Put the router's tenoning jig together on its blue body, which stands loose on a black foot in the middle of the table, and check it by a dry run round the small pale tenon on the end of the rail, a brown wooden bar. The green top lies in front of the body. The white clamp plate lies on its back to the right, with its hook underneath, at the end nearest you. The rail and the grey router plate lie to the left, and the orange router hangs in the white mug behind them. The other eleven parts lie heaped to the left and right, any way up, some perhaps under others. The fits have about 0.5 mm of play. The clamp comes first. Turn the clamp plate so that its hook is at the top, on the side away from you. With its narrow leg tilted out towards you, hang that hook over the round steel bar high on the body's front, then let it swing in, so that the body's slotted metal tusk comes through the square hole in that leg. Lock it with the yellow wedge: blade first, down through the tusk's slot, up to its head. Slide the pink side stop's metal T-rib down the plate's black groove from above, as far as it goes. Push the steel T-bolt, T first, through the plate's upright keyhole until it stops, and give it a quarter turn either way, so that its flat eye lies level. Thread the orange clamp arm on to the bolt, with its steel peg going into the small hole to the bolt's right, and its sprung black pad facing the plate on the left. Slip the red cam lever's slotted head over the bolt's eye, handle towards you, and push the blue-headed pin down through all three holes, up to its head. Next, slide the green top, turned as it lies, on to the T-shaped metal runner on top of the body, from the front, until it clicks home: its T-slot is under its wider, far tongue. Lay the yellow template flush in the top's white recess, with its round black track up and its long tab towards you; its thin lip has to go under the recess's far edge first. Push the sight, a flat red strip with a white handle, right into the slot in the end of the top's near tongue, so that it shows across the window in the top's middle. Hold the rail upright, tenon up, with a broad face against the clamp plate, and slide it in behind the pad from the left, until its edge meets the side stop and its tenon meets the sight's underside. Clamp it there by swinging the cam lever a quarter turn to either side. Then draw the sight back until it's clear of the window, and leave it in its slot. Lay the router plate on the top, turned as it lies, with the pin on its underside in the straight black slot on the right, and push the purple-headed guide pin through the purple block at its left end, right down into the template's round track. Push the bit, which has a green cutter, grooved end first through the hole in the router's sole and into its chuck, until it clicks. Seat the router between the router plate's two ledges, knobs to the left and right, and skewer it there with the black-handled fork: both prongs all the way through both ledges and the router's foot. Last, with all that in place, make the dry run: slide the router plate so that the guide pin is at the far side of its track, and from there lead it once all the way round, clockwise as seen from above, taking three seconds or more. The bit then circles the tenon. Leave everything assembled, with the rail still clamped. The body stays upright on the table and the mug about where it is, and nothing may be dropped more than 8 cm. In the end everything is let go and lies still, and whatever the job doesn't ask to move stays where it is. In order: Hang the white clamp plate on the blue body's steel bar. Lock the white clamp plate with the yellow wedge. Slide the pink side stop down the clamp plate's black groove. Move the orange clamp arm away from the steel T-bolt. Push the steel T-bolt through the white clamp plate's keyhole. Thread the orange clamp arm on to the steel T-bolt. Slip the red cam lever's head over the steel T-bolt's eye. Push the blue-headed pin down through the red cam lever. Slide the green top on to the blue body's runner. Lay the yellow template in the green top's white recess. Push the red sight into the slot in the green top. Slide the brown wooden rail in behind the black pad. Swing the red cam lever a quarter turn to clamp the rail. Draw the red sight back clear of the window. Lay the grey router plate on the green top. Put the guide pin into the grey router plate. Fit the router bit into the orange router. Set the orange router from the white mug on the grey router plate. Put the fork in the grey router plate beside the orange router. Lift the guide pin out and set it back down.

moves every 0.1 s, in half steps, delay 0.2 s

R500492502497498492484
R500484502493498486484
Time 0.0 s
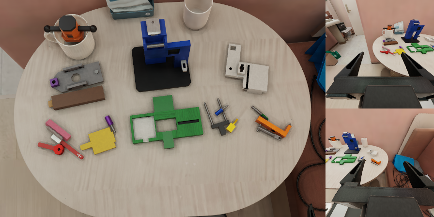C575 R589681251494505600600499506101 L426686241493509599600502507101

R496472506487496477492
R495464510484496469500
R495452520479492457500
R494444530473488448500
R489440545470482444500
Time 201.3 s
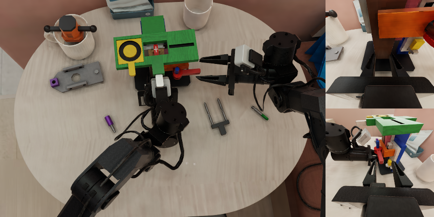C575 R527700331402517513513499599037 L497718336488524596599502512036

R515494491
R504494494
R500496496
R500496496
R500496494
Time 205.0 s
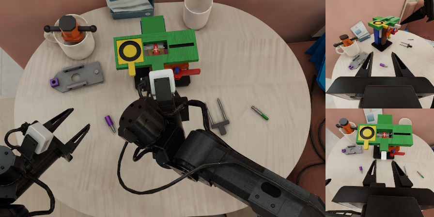C575 R501679311491563577599499512037 L458685296562521576577500437049

hold
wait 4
R497514518
R494528534500500502500
R498532536
R498526528
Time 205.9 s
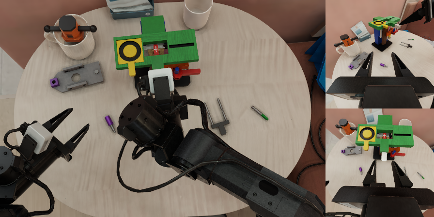C575 R501681314491562578599499512037 L457685296562521576578500437049

R497514518
R497508514
R497506508
R498504506
R498502502
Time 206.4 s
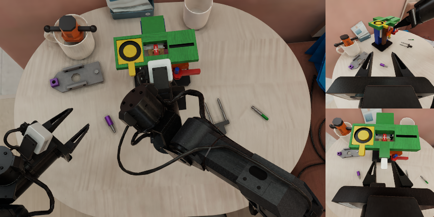C575 R500685318492563578599499511037 L457685296562521576578500437049

hold
R500500500500500502464
R500500500500500502464
R500500500500500502479
R500500500500500500486
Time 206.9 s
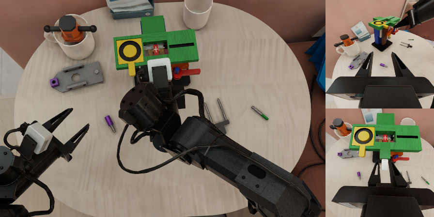C575 R500685319491562578599500512015 L457685296562521576578500437049

R500500500500500500486
R500500500500500500486
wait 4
R501498492
R503498484
R503498478
R504498476
R504498474
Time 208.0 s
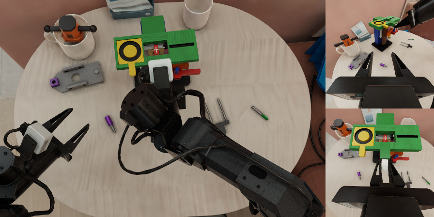C575 R500685318491562578599501511015 L457685296562521576578500437049

R504498474
R501498478
R501498482
R501498486
R501500486
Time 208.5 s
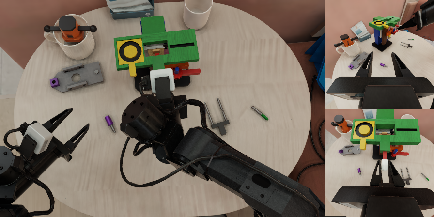C575 R501685313491563577599500512015 L457685296562521576578500437049

R501498484
R501498486
R501498490
R500498496
hold
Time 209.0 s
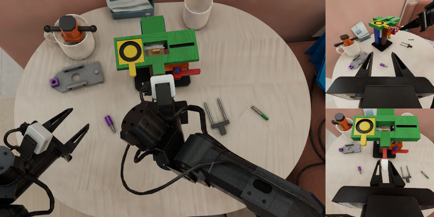C575 R501685310491563577599500512015 L457685296562521576578500437049

hold
hold
R500498498502502500515 L500508506496494500513
R500498498502502500515 L497518512490488499513
R503494488500500500511 L495528516484482499507
R504486476 L493536520482476497500
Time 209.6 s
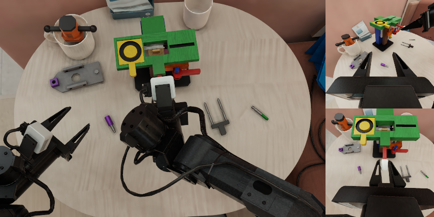C575 R501685310492562578599500511028 L457685298558522578580499440061

R512476471496496502500 L490548527478466497500
R522470471492494503500 L488560533474458498500
R553466485487484513500 L488568537474454500500
R580462499486476523500 L487572539474452502500
R610464511494474528500 L489574539478452505500
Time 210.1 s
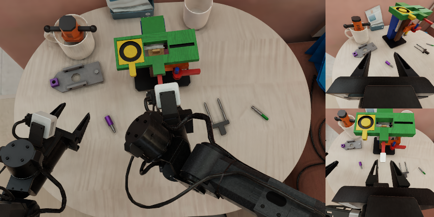C575 R504682303483567572598504520029 L452697305529537588596489473062

R614470509502472530500 L489570539484452507500
R612488505512470527500 L492566536487456509500
R608498507523472524500 L492560534491460509500
R600510505527474520500 L496546528495472508500
R594518504529476516500 L499536520498482506500
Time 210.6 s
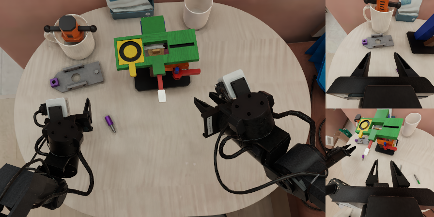C575 R528676306447556564584524549029 L447713315488549586598493518062

R586526506531480510500 L497524516500490502500
R580532507534482506500 L497518514
R570534505530482504500 L497512510
R564540506526486502500 L497508508
R548534505520492501500 L500506506
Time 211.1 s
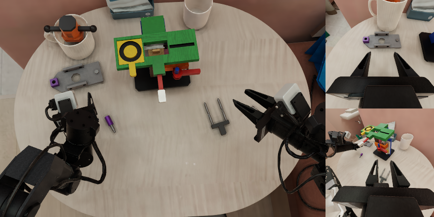C575 R547680307427530562567512573029 L446718319480549585597496526062

R538530504514494499500 L500504504
R524522502510494499500
R518516503506498500500
R510512503
R504508502
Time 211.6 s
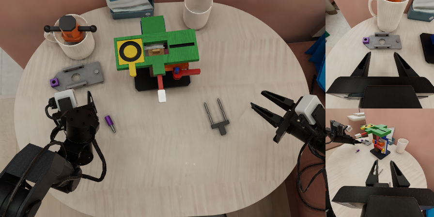C575 R555684307423521560562501578029 L446718319479549585597496526062

R502504500
hold
hold
L497516518498498502512
L496530538496498502512
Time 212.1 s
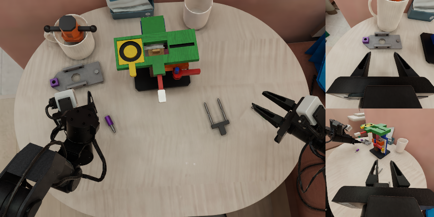C575 R555685307423521560562501578029 L446719319479549585597496526062

L492532536496498500506
L492522528
L495512518
L497508512
L498506506
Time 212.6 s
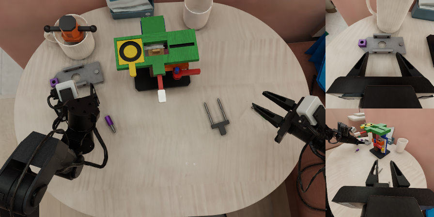C575 R555685307423521560562501578029 L445724327479550584596495527073

L498506504
L498504502
L500504500
L500502498498500502460
L500504498498500502460
